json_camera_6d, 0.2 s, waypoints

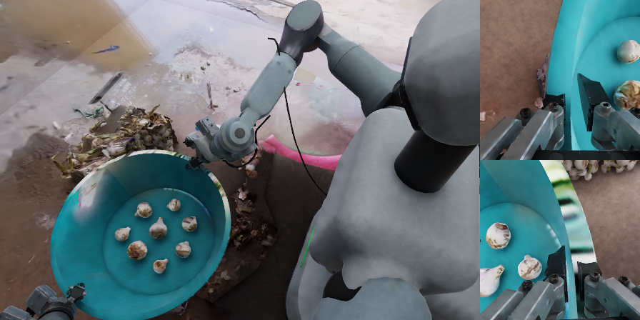R -183 24 882, -58 31 75, 56 -51 65, 9. L -439 349 690, -32 5 95, 51 -83 21, 13. Camera 1145, 0 -52 -85
{"right": {"position": [-0.183, 0.024, 0.882], "rotation": [-0.585, -0.802, -0.125, 0.564, -0.512, 0.648], "gripper": 0.009}, "left": {"position": [-0.439, 0.349, 0.690], "rotation": [-0.799, -0.552, -0.238, 0.511, -0.833, 0.213], "gripper": 0.013}}

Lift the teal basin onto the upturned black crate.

{"right": {"position": [-0.184, 0.023, 0.881], "rotation": [-0.584, -0.802, -0.127, 0.565, -0.513, 0.646], "gripper": 0.000}, "left": {"position": [-0.440, 0.344, 0.689], "rotation": [-0.799, -0.553, -0.238, 0.513, -0.832, 0.210], "gripper": 0.000}}
